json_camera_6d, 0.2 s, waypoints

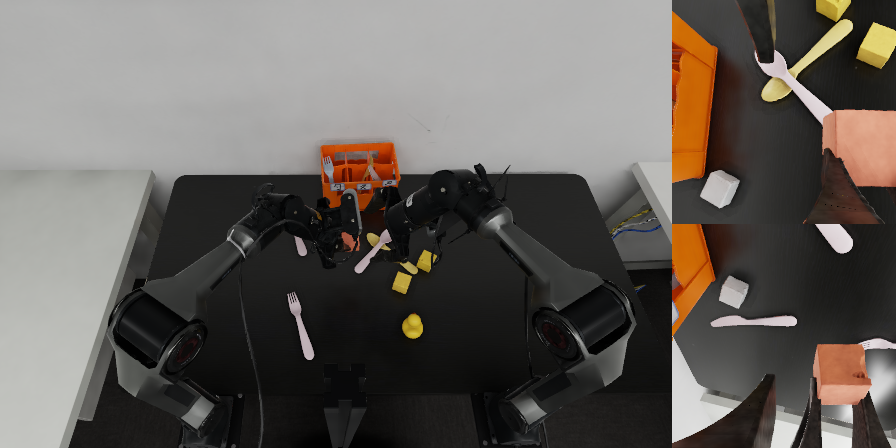R 79 21 790, -51 35 79, 9 93 -35, 100. L 16 35 821, 49 27 83, 9 93 -36, 29. Camera 880, 0 -54 -84
{"right": {"position": [0.079, 0.021, 0.790], "rotation": [0.855, 0.113, 0.506, 0.085, 0.932, -0.353], "gripper": 0.100}, "left": {"position": [0.016, 0.035, 0.821], "rotation": [0.867, -0.250, -0.431, 0.088, 0.929, -0.361], "gripper": 0.029}}

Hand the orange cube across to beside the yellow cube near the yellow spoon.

{"right": {"position": [0.076, 0.022, 0.790], "rotation": [0.853, 0.117, 0.508, 0.089, 0.928, -0.363], "gripper": 0.100}, "left": {"position": [0.018, 0.038, 0.821], "rotation": [0.871, -0.241, -0.428, 0.077, 0.927, -0.366], "gripper": 0.000}}
